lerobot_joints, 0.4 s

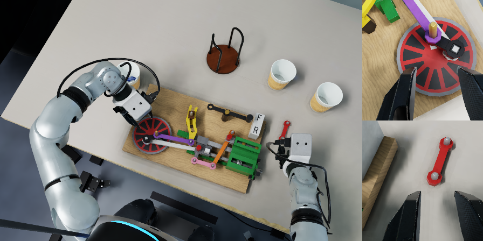R joints -65 -67 79 24 84 16 8, 399 -211 49, 69 28 -67, 38 -92 1, 28. L joints -79 64 -84 34 -39 -28 -79, 284 165 100, -16 -54 -83, -93 37 -6, 37. Camera 61 -52 944, 30 14 -94, 43 -90 0
{"right_j1.pos": -65.0, "right_j2.pos": -67.3, "right_j3.pos": 79.2, "right_j4.pos": 24.1, "right_j5.pos": 84.0, "right_j6.pos": 16.4, "right_j7.pos": 8.2, "right_grip.pos": 34, "left_j1.pos": -78.6, "left_j2.pos": 64.0, "left_j3.pos": -84.3, "left_j4.pos": 34.4, "left_j5.pos": -38.7, "left_j6.pos": -28.2, "left_j7.pos": -79.2, "left_grip.pos": 45}

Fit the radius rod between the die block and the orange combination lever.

{"right_j1.pos": -65.0, "right_j2.pos": -67.3, "right_j3.pos": 79.2, "right_j4.pos": 24.1, "right_j5.pos": 84.0, "right_j6.pos": 16.4, "right_j7.pos": 8.2, "right_grip.pos": 34, "left_j1.pos": -59.9, "left_j2.pos": 79.0, "left_j3.pos": -80.0, "left_j4.pos": 27.6, "left_j5.pos": -52.5, "left_j6.pos": -36.9, "left_j7.pos": -57.0, "left_grip.pos": 47}
